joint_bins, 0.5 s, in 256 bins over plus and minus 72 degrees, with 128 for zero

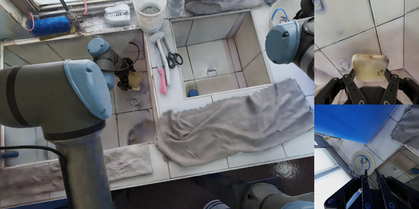R joints -89 -97 -116 -41 72 138, 551 -510 476, 25 -30 -92, -59 71 -39, 27. L joints -94 -154 -90 -33 72 -72, 609 51 46, -12 -28 -95, 93 -36 -1, 87. Camera 226 2 1048, 23 -5 -97, -19 -98 0

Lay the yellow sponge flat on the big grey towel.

128 128 128 128 128 128 77 128 143 112 131 128 124 135
